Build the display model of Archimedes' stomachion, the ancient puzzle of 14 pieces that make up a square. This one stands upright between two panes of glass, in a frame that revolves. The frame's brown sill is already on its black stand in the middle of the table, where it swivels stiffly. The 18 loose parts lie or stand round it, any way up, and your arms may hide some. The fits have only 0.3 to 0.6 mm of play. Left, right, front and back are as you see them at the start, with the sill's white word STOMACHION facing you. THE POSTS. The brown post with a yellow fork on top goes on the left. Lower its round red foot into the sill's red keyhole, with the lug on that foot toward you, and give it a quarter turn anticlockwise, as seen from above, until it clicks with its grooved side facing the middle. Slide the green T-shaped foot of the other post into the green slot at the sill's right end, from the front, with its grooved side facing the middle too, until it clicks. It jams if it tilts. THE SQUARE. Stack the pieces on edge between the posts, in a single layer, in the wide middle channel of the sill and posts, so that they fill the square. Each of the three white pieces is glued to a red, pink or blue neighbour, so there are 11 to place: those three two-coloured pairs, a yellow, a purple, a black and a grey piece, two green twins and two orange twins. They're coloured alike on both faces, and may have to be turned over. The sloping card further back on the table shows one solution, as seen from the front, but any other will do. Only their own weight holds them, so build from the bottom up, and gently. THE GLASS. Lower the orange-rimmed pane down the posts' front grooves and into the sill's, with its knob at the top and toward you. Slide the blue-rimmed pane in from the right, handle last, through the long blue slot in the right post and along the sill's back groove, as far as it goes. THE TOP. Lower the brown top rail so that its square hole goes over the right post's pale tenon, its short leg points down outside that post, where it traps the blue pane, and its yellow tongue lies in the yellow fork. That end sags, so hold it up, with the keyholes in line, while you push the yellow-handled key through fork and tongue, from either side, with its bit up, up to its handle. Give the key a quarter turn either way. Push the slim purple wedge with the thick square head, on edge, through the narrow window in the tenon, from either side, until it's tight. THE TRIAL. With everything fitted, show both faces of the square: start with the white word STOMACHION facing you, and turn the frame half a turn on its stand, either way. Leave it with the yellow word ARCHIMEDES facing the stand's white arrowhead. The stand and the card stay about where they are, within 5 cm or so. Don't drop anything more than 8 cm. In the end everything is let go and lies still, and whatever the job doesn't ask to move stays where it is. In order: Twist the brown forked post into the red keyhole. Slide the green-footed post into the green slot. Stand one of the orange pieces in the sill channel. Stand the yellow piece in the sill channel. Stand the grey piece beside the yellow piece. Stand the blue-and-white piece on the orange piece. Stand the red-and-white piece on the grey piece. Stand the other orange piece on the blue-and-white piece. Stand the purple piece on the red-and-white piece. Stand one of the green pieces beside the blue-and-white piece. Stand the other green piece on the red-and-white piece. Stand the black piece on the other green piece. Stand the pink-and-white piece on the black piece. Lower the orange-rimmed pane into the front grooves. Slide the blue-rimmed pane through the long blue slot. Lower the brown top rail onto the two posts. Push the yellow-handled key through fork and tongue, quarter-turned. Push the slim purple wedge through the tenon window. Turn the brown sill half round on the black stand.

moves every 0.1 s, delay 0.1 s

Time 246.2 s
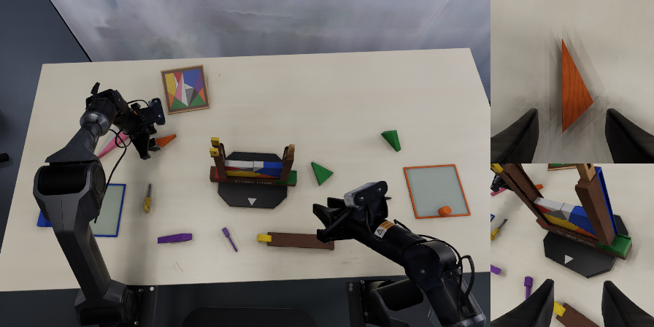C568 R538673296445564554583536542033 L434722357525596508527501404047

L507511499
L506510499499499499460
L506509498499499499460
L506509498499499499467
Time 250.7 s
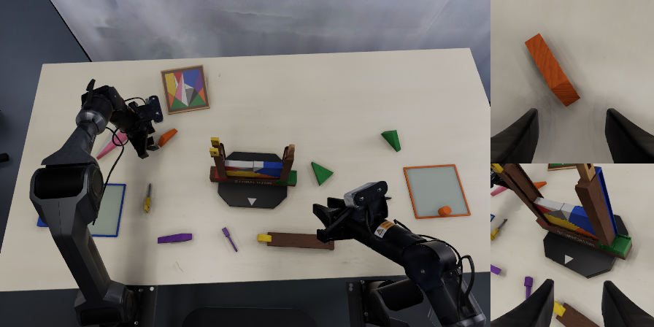C568 R538673296445564554583536542033 L434717355527596507530498405047

L511495504508469488500
L508494506508467488493
L504493506508468488493
L500494505506472490500
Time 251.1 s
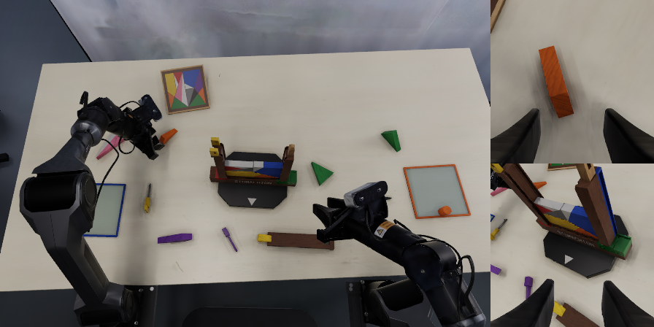C568 R538673296445564554583536542033 L437715355533592522557499418043

L498496504505476492500
L498498503503485495500
L498500502502491498500
L499501501501496499500
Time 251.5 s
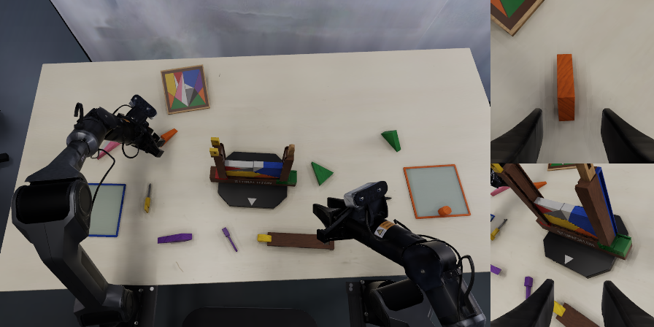C568 R538673296445564554583536542033 L437714356533588533573498432041

L499501501501497499500
hold
hold
hold
